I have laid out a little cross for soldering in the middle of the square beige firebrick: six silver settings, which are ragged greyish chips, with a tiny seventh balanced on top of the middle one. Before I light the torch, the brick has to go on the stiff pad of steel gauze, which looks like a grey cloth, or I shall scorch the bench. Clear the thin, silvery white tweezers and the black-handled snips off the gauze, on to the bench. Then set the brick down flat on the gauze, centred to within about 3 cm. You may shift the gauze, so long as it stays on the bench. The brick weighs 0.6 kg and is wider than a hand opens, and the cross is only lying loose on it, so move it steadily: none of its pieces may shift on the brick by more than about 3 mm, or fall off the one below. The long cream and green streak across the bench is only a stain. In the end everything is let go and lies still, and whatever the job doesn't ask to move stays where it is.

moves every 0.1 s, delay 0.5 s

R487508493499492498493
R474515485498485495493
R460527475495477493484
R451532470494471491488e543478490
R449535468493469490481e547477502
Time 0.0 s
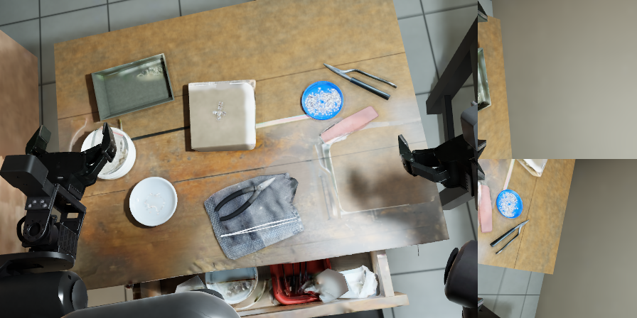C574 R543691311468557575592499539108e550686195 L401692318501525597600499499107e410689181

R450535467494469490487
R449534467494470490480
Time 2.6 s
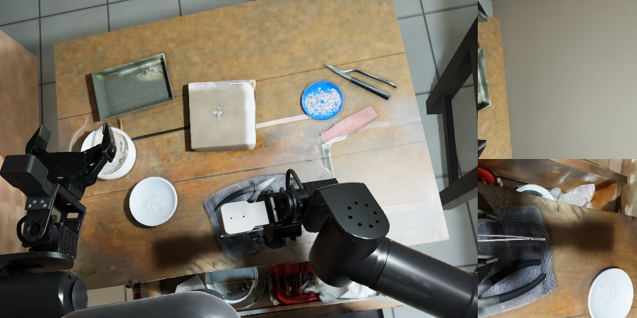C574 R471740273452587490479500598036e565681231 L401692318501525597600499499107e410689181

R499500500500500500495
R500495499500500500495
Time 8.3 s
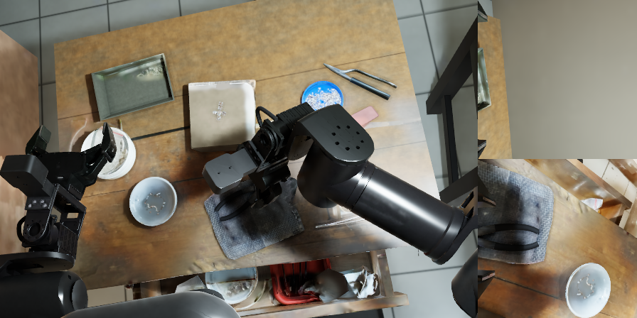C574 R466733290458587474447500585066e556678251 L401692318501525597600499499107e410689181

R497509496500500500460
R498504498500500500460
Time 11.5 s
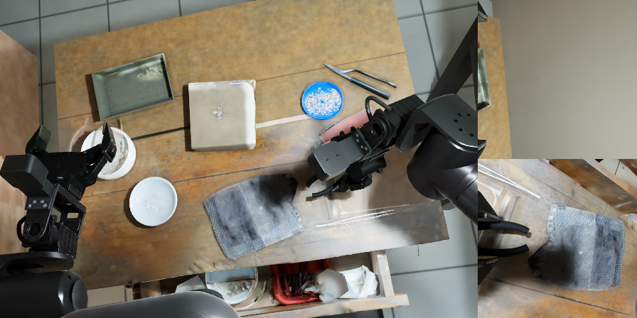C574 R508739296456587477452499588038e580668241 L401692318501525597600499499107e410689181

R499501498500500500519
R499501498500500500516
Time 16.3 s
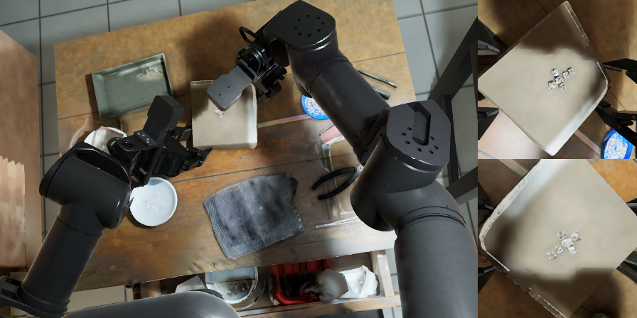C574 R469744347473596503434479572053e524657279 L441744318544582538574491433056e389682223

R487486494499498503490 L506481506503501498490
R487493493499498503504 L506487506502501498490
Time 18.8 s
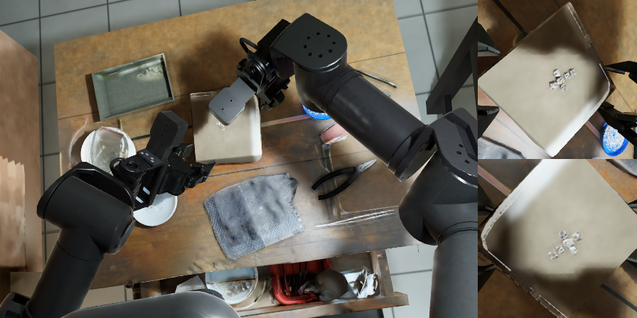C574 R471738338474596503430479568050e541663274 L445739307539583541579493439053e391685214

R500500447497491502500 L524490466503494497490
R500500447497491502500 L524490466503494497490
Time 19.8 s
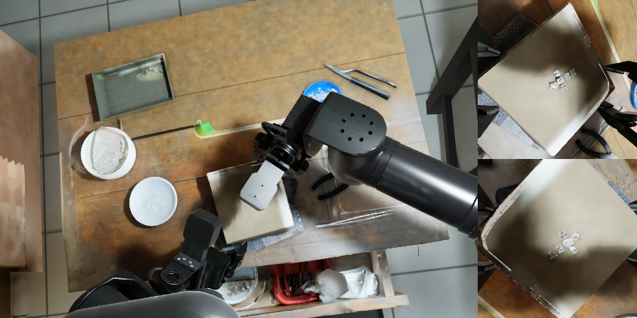C574 R480739303474596498419479554050e565668258 L460739267531582548589493454053e403686175

R498502493499499500514 L501502499500500500514e494500503
R500502496 L500503497499500500505
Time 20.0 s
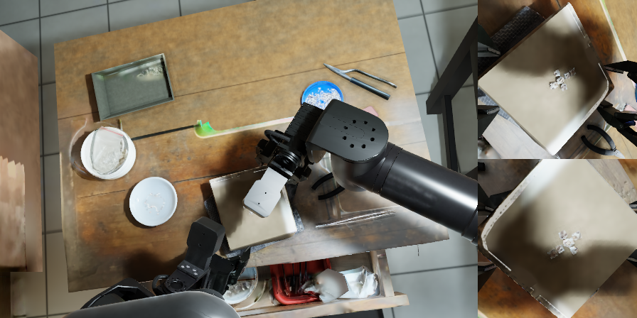C574 R481741301474596497418479554050e566668257 L461741265531582548589493454052e403686172

R500502497499500500516 L499502498499501500518
R500500499499500500509 L499502499499501500514
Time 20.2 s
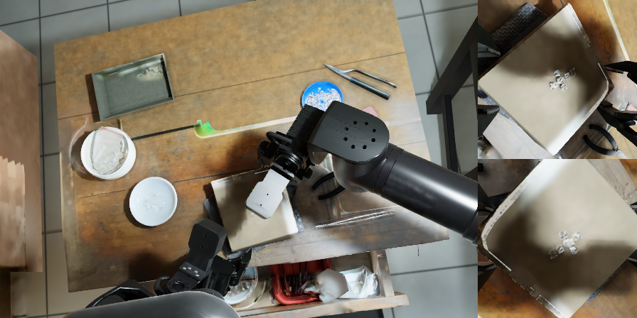C574 R481742301473596497418479553050e566668257 L461742265532582548589492455052e403685172

R500500499500500500505 L498501500500500501511
hold
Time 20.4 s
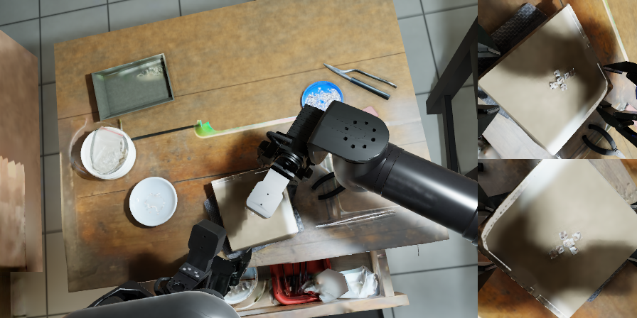C574 R481742301473596497418479553051e566669257 L462742265532581549589492455053e403685172

hold
hold
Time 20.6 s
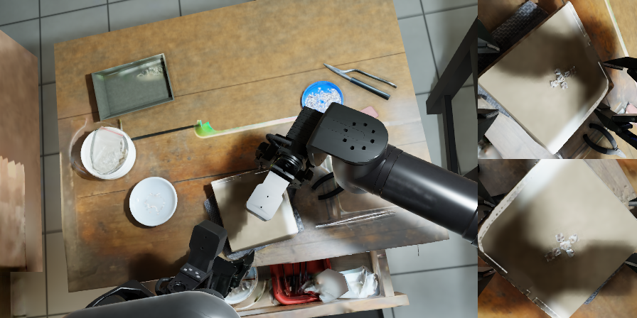C574 R481743300473596497418479553062e566669257 L462742265532582548589492455061e402685172

hold
R500496501500500500512 L499496498500500500507
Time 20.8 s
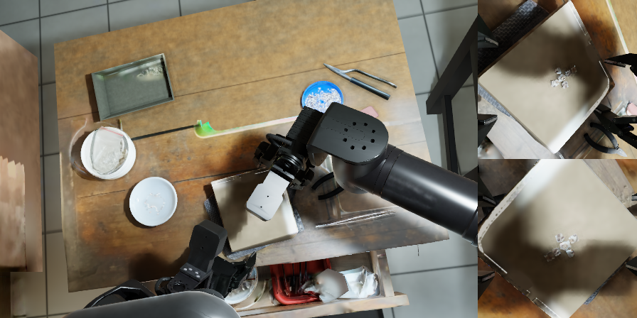C574 R481743300473596496418479553068e566669257 L462743265532582548589492455071e402685172

R501491502500500500512 L499492497500501500507
R503482506500500500508 L498483495500504500505
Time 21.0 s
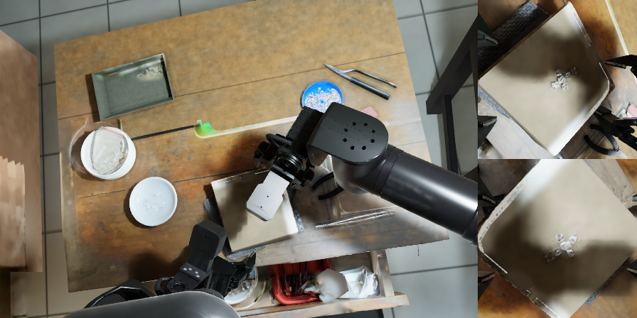C574 R481743300473596497418479553069e566669257 L461743265532582548589492455073e402685172

R504475510 L497477494500506500500
R504475511 L496476497501507500500
R503478509 L496479497501508500500
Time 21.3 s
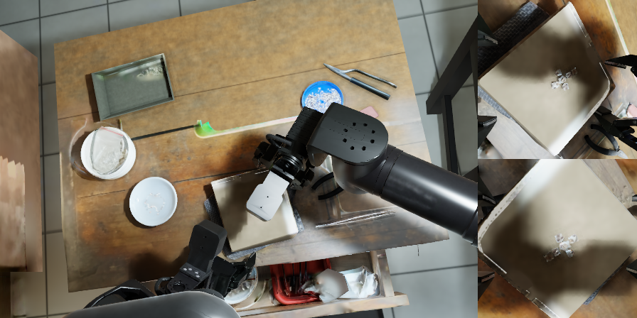C574 R481742300473596496418479553070e566669257 L461742264532582548589492455074e402685172

R502487506 L497488499501505500500
R501494504 L498496502
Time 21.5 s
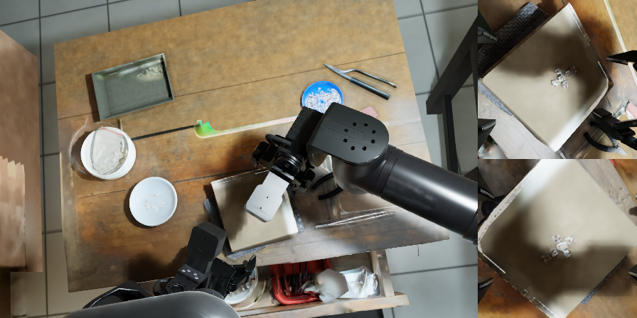C574 R481741300474596496417480552079e567668257 L461740263533582547588492453079e401685172

R501499502
R500499502
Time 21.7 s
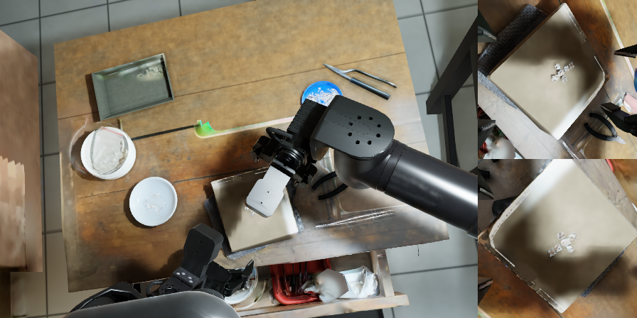C574 R482736301474596496417480552080e568667258 L461736262535582545586492449079e398685173

R500499502
hold
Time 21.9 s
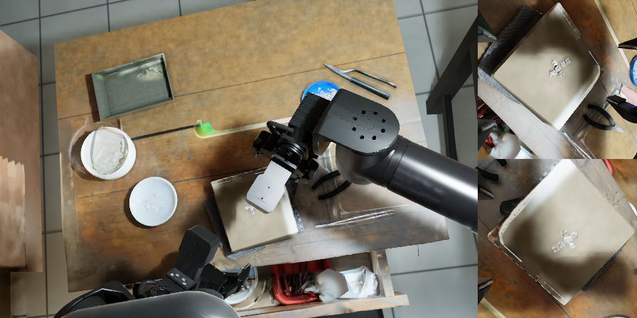C574 R482733302474596496417480552080e569666258 L460732261537582543583492445079e396684174

hold
hold
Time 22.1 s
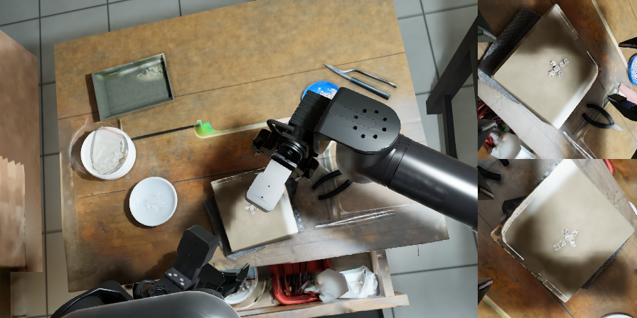C574 R482732303473596496417479552080e569665258 L460732261538582543582492444079e395684175

hold
hold
hold
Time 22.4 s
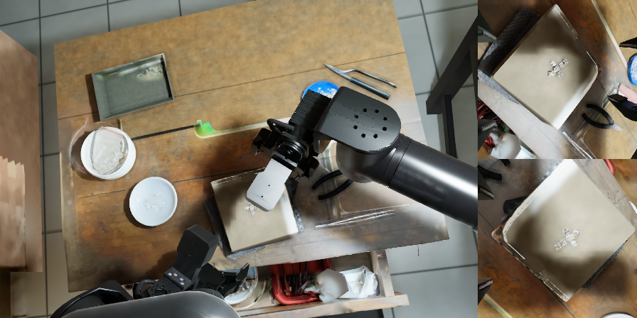C574 R482732303473596496417479552080e569665258 L460732261538582543582492444079e395684175

hold
hold
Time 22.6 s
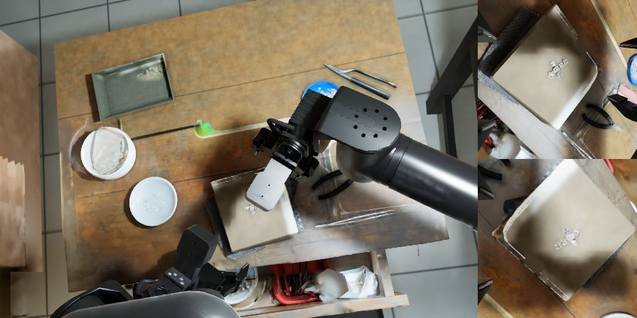C574 R482732303473596496417479552080e569665259 L460732261538582544582492444079e395684175

hold
hold
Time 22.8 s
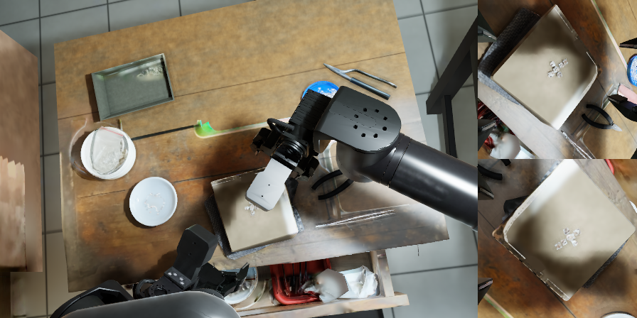C574 R482732303473596496417479553080e569665259 L460732261538582544582492444079e395684175

hold
hold
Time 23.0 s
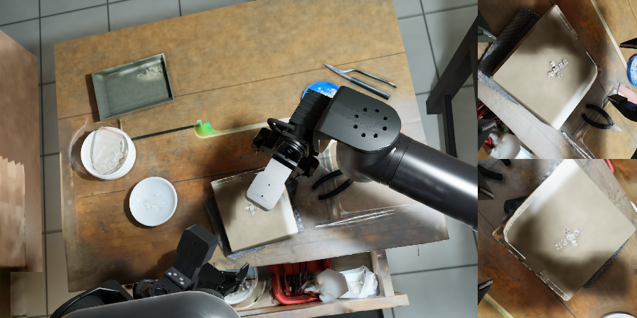C574 R482732303473596496417479553080e569665259 L460732261538582544582492444079e395684175

hold
hold
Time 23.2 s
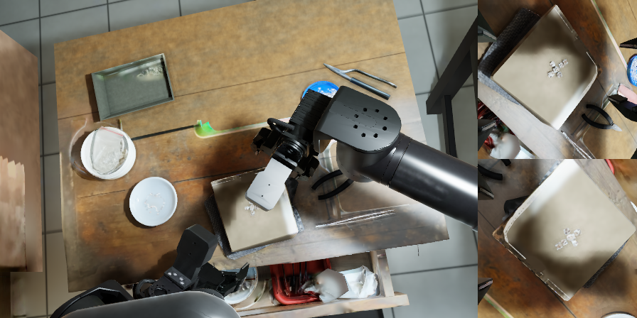C574 R482732303473596496417479553080e569665259 L460732261538582544582492444079e395684175

done
